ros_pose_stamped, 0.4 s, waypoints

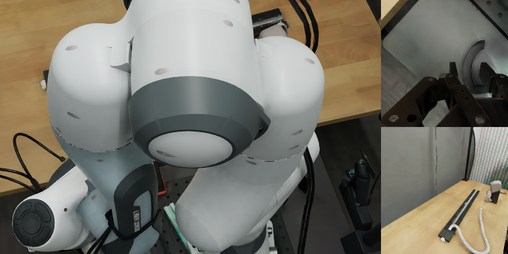R 72 260 60, 21 -18 -96, -70 -71 -2, 36. Camera -219 135 1057, 43 -9 -90, -20 -98 0
pose: {position: {x: 0.0718, y: 0.2603, z: 0.0595}, orientation: {x: 0.916, y: -0.377, z: 0.133, w: 0.041}}
gripper: {position: 0.0363}

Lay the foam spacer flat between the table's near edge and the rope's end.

pose: {position: {x: 0.0484, y: 0.2599, z: 0.0504}, orientation: {x: 0.928, y: -0.347, z: 0.124, w: 0.048}}
gripper: {position: 0.0361}
